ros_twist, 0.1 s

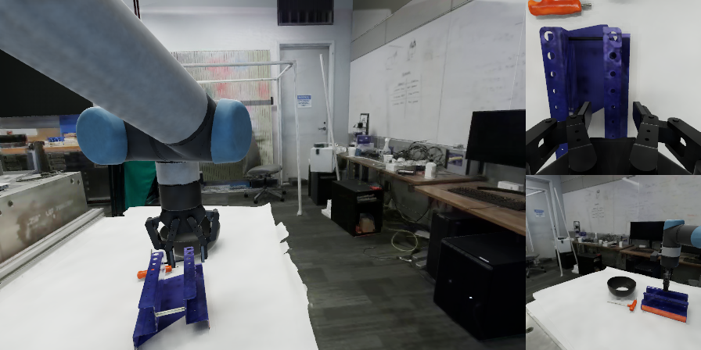R 568 -35 106, 0 0 -100, 34 -94 0, 48. Camera 110 -224 367, 97 7 -21, 6 -100 -4

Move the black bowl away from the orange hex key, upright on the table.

twist: {linear: {x: 0.234, y: -0.011, z: 0.048}, angular: {x: 0.15, y: 0.04, z: 0.00}}
gripper: {position: 0.048}
